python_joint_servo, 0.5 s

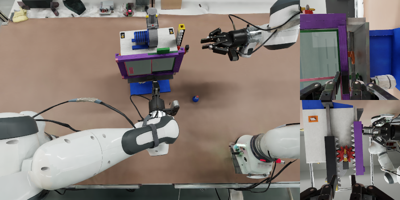R joints 1 -1 2 -137 86 90 44, 429 -222 367, -12 99 -6, -99 -12 2, 28. L joints 58 -32 -141 -122 79 110 -55, 309 4 235, 99 7 -10, -10 1 -99, 21. Camera -51 23 935, 35 0 -94, 0 -100 -1
right.servo_j([0.023, -0.021, 0.033, -2.399, 1.499, 1.572, 0.771])
right.gripper.move(0.028)
left.servo_j([1.004, -0.560, -2.458, -2.134, 1.387, 1.920, -0.953])
left.gripper.move(0.021)

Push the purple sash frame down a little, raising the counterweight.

left.servo_j([1.059, -0.632, -2.476, -2.108, 1.330, 1.987, -0.992])
